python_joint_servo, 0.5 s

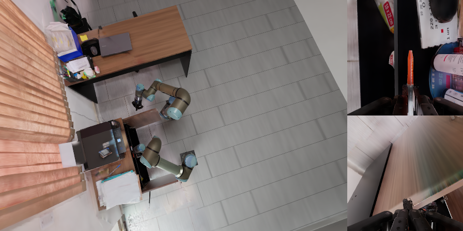R joints 41 -106 141 -122 -57 -97, 402 -334 4, 37 41 -83, -74 67 0, 0. L joints 47 -36 116 -193 -68 50, 598 70 -275, 53 3 -85, 85 4 53, 10. Camera 129 156 1727, -5 -19 -98, -97 25 0
right.servo_j([0.718, -1.845, 2.462, -2.125, -0.988, -1.690])
right.gripper.move(0.000)
left.servo_j([0.823, -0.632, 2.024, -3.377, -1.194, 0.869])
left.gripper.move(0.010)

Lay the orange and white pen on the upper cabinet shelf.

left.servo_j([0.855, -0.572, 1.947, -3.368, -1.207, 0.901])
left.gripper.move(0.000)
